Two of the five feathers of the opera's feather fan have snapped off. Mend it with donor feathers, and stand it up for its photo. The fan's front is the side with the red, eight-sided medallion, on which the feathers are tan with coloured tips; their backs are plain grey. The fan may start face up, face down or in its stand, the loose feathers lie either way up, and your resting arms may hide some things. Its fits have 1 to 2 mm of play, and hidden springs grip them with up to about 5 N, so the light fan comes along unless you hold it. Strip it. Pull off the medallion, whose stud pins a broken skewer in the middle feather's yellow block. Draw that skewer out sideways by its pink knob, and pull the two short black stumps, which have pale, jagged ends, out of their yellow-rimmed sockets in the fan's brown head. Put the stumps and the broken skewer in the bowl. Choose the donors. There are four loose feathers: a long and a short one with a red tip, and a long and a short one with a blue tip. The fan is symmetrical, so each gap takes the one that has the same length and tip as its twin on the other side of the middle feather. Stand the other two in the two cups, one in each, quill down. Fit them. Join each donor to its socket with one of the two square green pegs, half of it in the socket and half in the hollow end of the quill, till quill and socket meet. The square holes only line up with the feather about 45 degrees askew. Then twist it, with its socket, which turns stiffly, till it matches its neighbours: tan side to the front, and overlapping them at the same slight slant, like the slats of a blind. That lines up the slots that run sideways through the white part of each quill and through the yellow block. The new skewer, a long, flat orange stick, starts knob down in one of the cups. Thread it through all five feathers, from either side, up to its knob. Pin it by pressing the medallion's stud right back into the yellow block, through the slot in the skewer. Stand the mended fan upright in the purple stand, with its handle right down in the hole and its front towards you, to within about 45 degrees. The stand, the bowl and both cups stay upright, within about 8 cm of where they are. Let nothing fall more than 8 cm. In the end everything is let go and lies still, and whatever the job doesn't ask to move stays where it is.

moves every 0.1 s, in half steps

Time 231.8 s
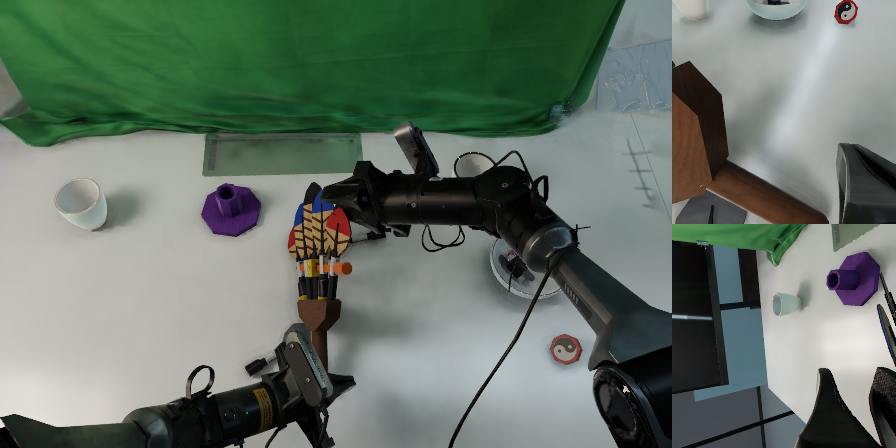C559 R499662349415545528544589492031 L507699298577554534541500409000

R500500500 L500500500500500500500
R500500500 L500500500500500500500
L498506497
L491526494496500508500
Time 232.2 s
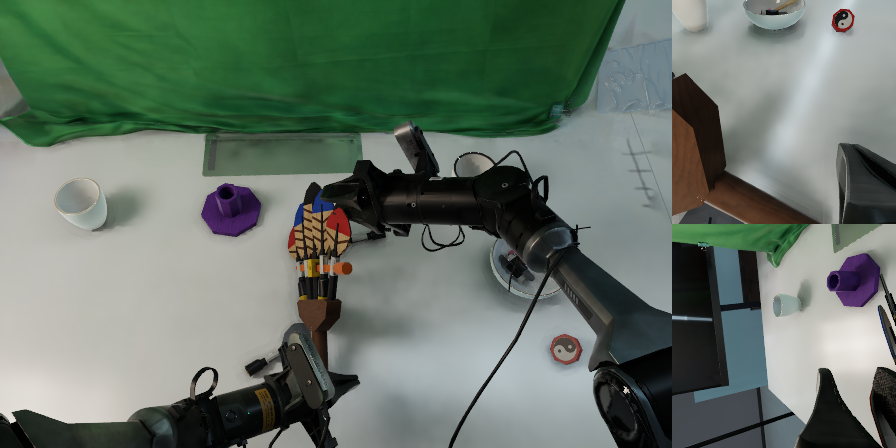C559 R499661349415545529544589492031 L508697298579551535540501408000

L491528494494500509500
L491528494493500508500
L492522499492492506540
L492516503491486502540
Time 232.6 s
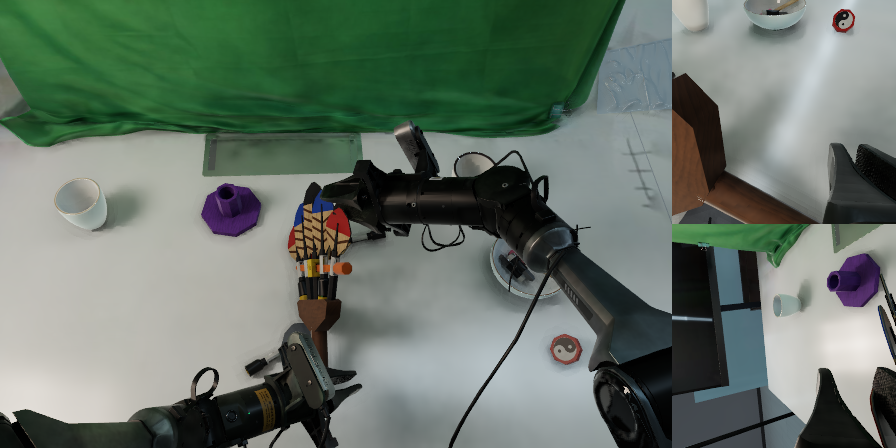C559 R499661349415545529544589492031 L508696299578550536541501409021

L494504512489472495530
L491494519487462489511
L481488521484450485500
L471482524481440481500
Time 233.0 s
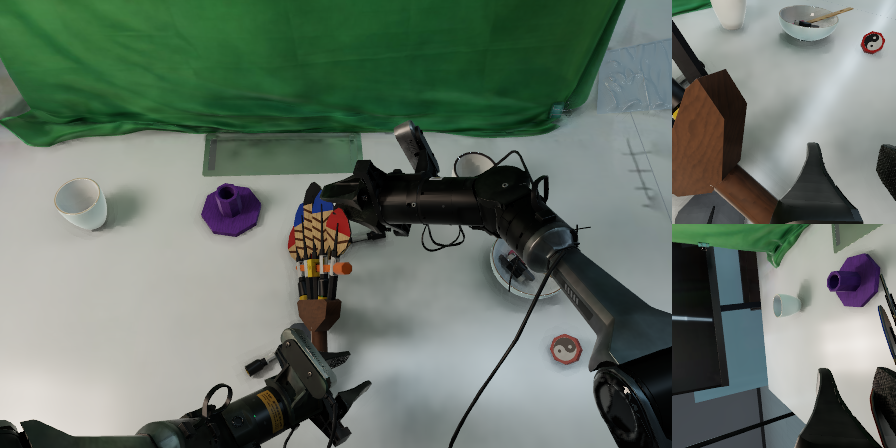C559 R499661349415545529544589492031 L509693302573546550560492420042

L456490518477434482500
L447498512473432483500
L434514499465434486500
L428526486462436488500
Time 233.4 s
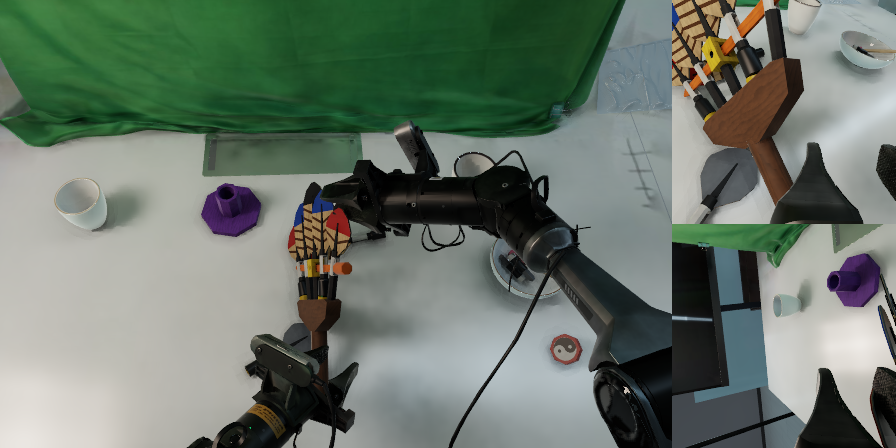C559 R499661349415545529544589492031 L503690304558546567581477446042

L424538471460440492500
L423548460458444496500
L439552471464456499500
L455552486473468500500
